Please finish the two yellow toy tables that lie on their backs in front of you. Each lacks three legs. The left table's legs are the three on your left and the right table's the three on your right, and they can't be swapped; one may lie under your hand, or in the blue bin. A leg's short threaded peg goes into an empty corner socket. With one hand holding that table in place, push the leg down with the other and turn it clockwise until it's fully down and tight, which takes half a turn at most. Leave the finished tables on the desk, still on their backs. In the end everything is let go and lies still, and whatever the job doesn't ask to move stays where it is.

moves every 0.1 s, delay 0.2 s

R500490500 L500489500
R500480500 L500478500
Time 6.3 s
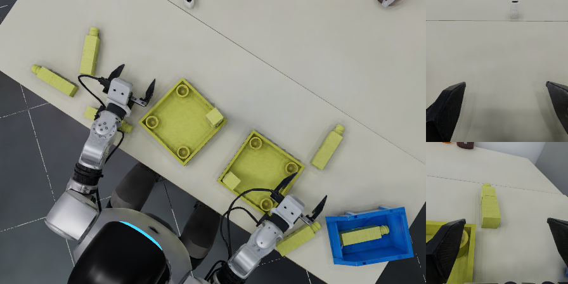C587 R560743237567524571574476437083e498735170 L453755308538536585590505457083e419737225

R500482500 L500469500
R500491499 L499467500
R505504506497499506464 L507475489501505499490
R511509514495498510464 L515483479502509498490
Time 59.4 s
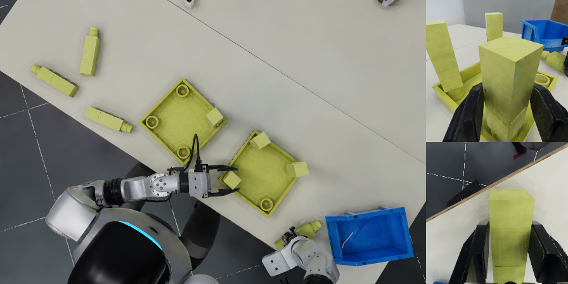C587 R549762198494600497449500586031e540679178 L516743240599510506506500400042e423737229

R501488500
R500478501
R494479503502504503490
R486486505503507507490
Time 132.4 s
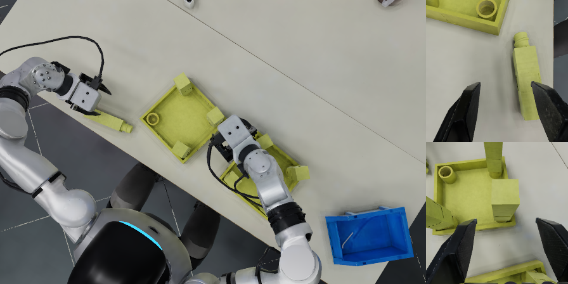C587 R506731271457572555579501561059e538676206 L433747285553581475452504412052e405682263

L489500499499495496500
L489501498498495498500
L490502497498496499500
L489502496497496500500
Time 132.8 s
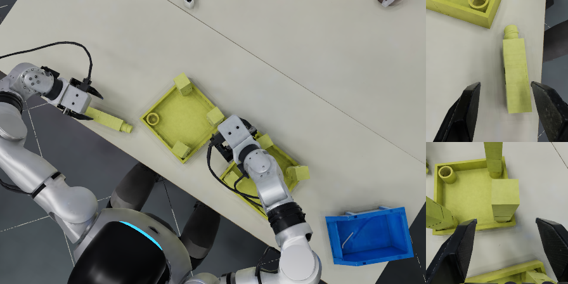C587 R506731271457572555579501561059e538676206 L429748283556579475457502410052e403685262

L488503495497496500500
L489503496498496500500
L489503496498496500500
L491503497498497500500
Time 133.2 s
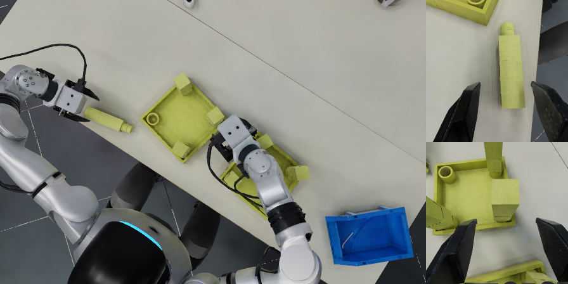C587 R506731271457572555579501561059e538676206 L426749282558577474460500408052e403686261

L493502498
L494501499
L494501499
L494501498
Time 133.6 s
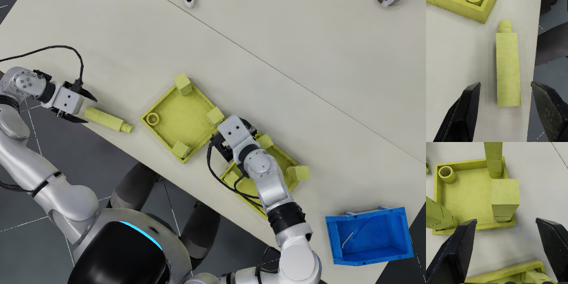C587 R506731271457572555579501561059e538676206 L425749281559576474461499408052e403688262

L494502498
L495501498
L497500499
hold
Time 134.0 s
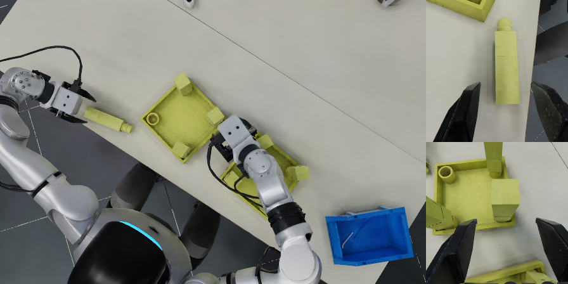C587 R506731271457572555579501561059e538676206 L424749281559576474462498408052e403688261

hold
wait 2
R495507507 L500509499
R490515514500501500500 L500518499500499500500
R488519519 L503524500
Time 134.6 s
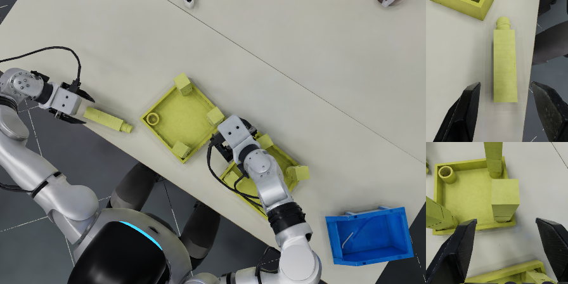C587 R506731271457572555579501561059e537676207 L424750280559577474462498407052e403688261

R489518519 L505524502
R492513516 L505520502
R494509513 L504516502
R497505508 L502509503
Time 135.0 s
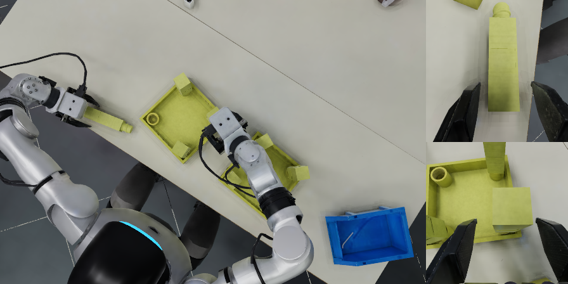C587 R501738276457572554579502561059e535681213 L425758279559576473463496407052e404694263

R498502505 L502506502
R499500503501500499460 L501502502501500500460
R498499502501499500460 L501501502501500500460
R499499501501499500460 L500500501501500500463
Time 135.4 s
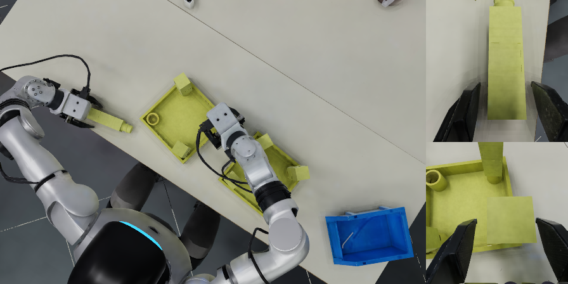C587 R500741278457572555580502560052e534683216 L425762279559577474463497407045e405698263

R499499501501499500472 L500501501501500500470
R499499501501500499471 L500501500500500500470
R499499501501500500471 L500500500500500500470
R499501500 L500489500
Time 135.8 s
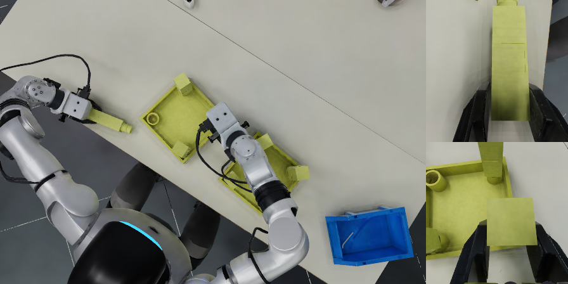C587 R500741279457572555580502560030e534683216 L426762279559577475463498407031e405697263

R499502500 L500478500
R499502500 L503481497502504501490
R499502500 L506490493504508503490
R500502500 L509494493509513504490
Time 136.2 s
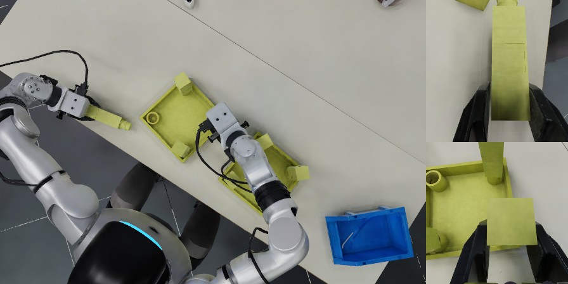C587 R500741279457571555580501560030e534683216 L426756281560577477463501407031e405693263

R500502499 L509493493512516505490
R500502499 L510494492512518505490
R500502499 L512494493513519505490
L514493496514519504490
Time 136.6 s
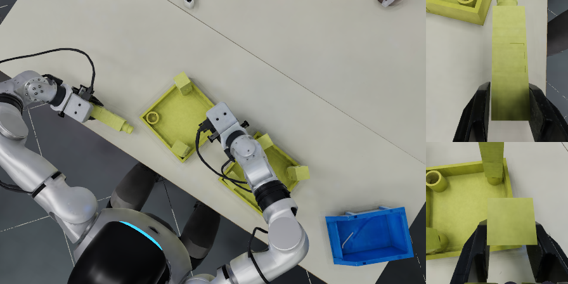C587 R500741279457571556580501560030e534683216 L429752281554582480450512414031e403684261

L515492497514519504490
L517491498515519503490
L518489500515520503490
L519488500516520502490
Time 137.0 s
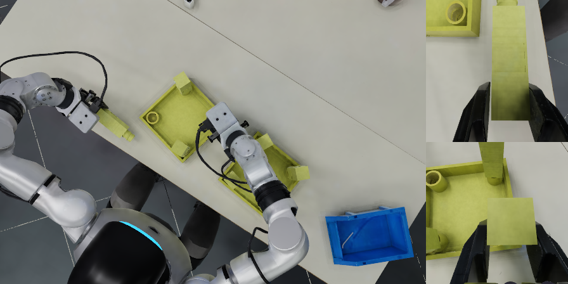C587 R500741279457571556580501560030e534683216 L433749280545588484433522430031e400680257

L520487501516520502490
L520486501517519501490
L520485501517519501490
L520485501518519501490
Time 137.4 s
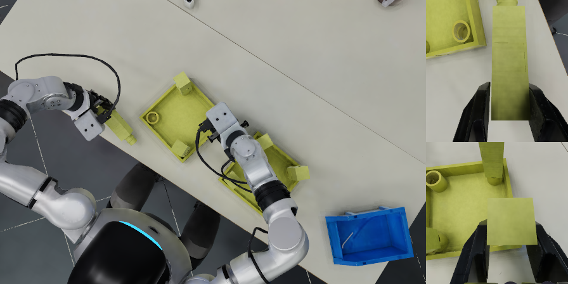C587 R500741279457571556580501560030e534683216 L437746280540591491419531451031e399678254

L521484501518520501490
L521484502519519501490
L520483502519519500490
L520483501519518500490
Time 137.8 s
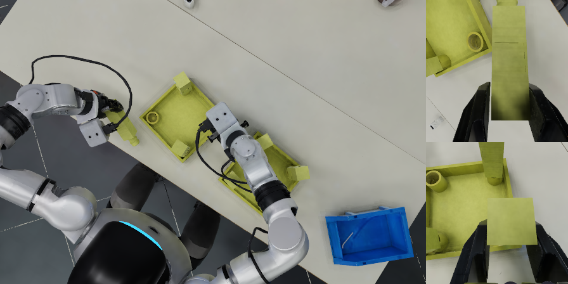C587 R500741279457571556580501560030e534683216 L443741280538593501410537475031e397678252

L521483501519518500490
L521483501520518500490
L520483501520518499490
L519483500521518499490
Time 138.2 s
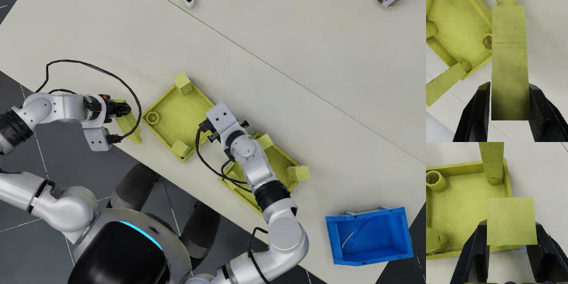C587 R500741279457571556580501560030e534683216 L448737281538592512408538502031e396678250

L519484500521517500490e501494498
L518485500521517500490e501493498
L520483502522517499490
L523480503524518497490
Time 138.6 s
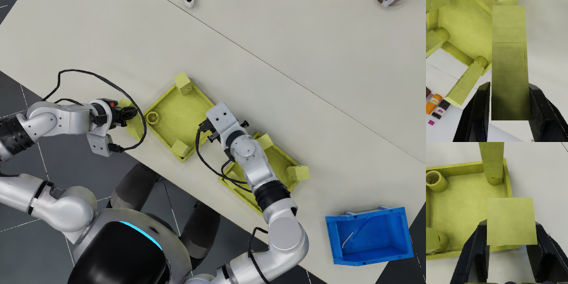C587 R500741279457571556580501560030e534683216 L452733280540589523410534526031e396677249

L518486501523517498490
L515490499522517499490
L514492499521517499490
L510495499514512500490
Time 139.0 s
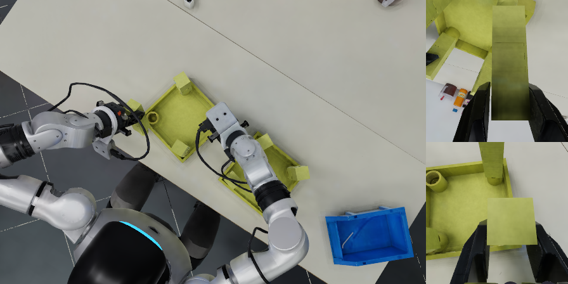C587 R500741279457571556580501560030e534683216 L458729280547581535417526550031e396676248

L509497498514512500490
L510499497516513500490
L510501496520516501490
L511501497521517501490
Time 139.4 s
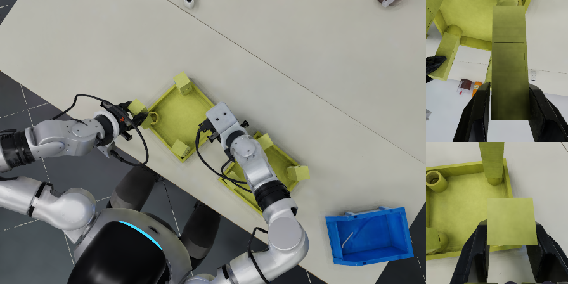C587 R500741279457571556580501560030e534683216 L460729280552574542425516565031e395676247

L509499497514513500490
L508496497508508499490
L506496497503504499490
L505497497502503499490
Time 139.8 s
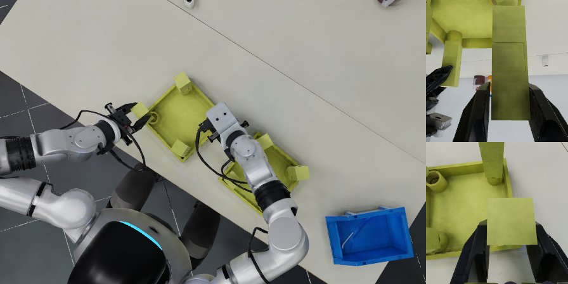C587 R500741279457571556580501560030e534683216 L462730280557567547435502576031e395676247

L505497498
L505497498502502499490
L504497498
L503498499
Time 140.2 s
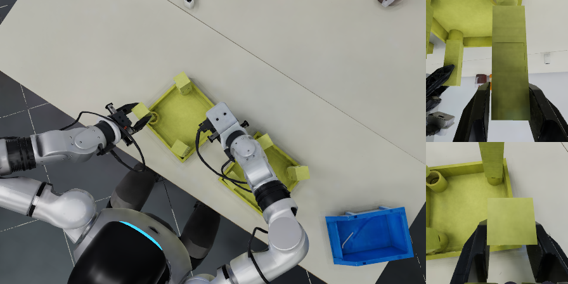C587 R500741279457571556580501560030e534683216 L462730280558566547436501577031e395676247

hold
hold
hold
hold
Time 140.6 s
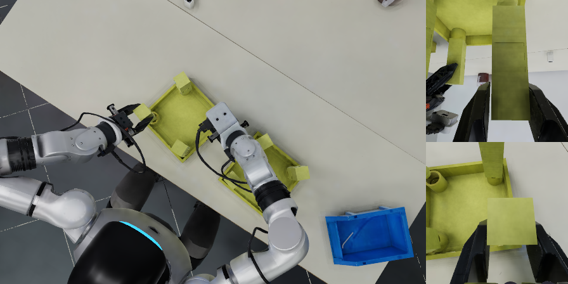C587 R500741279457571556580501560030e534683216 L463729279559565547437501578031e395676248

L502502501501500499490
L503504502
L502504502
L500505502
L499507502
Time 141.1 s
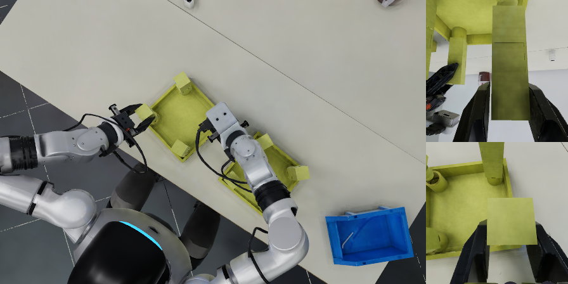C587 R500741279457571556580501560030e534683216 L464730279560564547438501579031e396676249

L499508501
L499507501
L499508501
L499507501
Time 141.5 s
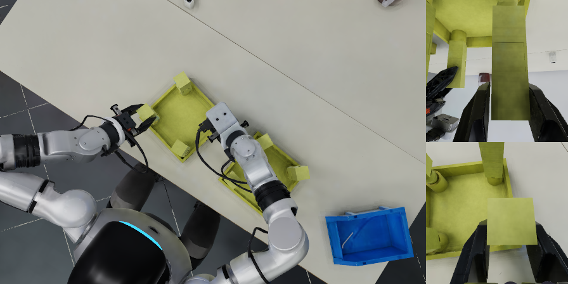C587 R500741279457571556580501560030e534683216 L464732279560564547438501578031e397677251

L498507501
L499508500
L499507500
L499507500
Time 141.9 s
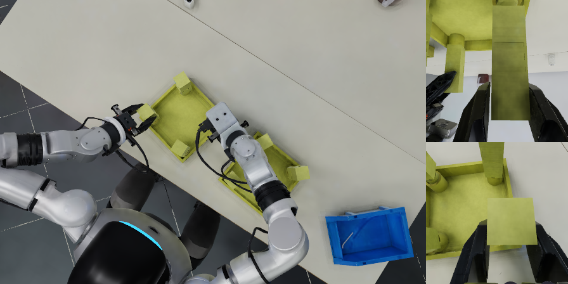C587 R500741279457571556580501560030e534683216 L464734280560564548438500578031e397677252

L499508500
L499508499
L499510498
L499511498
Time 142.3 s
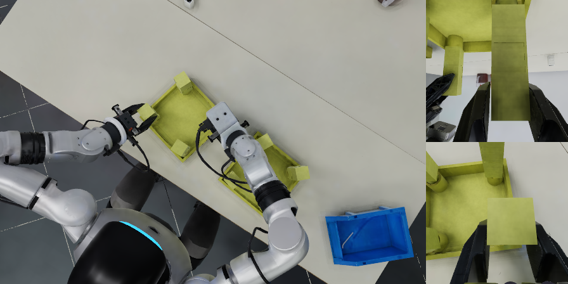C587 R500741279457571556580501560030e534683216 L464736280560563549437500578031e398678254

L498510499
R498501498 L500500500500500500490
R498501498 L500500500
R498501499
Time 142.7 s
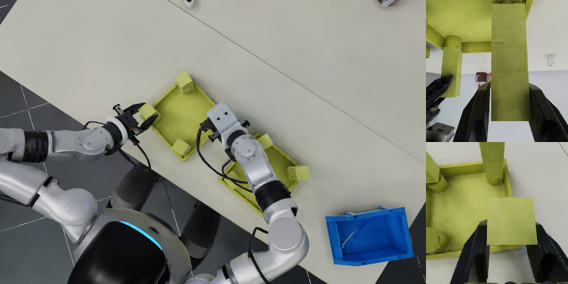C587 R501741280458571556580501559030e534683216 L465737281561562550436500577031e399679255

R499501499
hold
L500501499500500500514
L500501499500500500513
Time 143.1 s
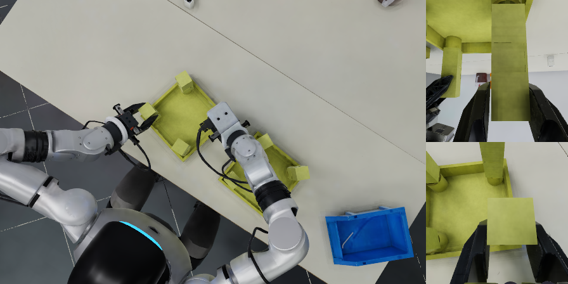C587 R501741280458571556580501559030e534683216 L465737281561562550436500577031e399679255

L500501499500500500510
hold
hold
hold
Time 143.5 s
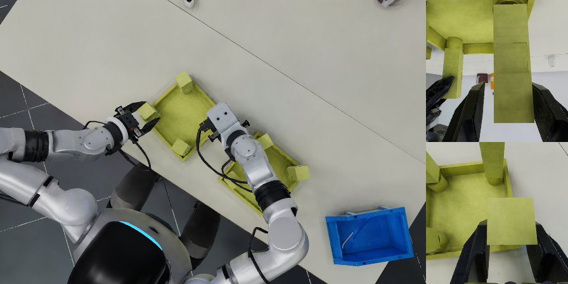C587 R500741280458571556580501560030e534683216 L465737281561562549437500578042e399679255

hold
L500500500497499504518
L500500500494498508518
L499501498488498513510
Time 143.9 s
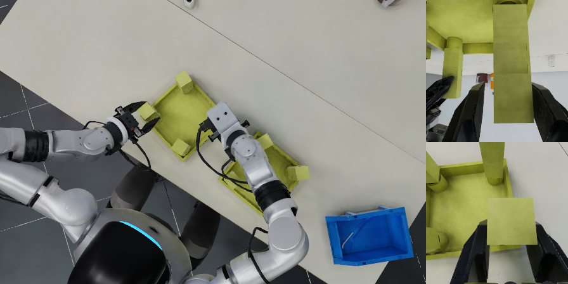C587 R500741280458571556580501560030e534683216 L465737281561562549437500577046e399679256

L498503497485498515500
L496504497483498517500
L496504498483499517500
L496502498483499517500
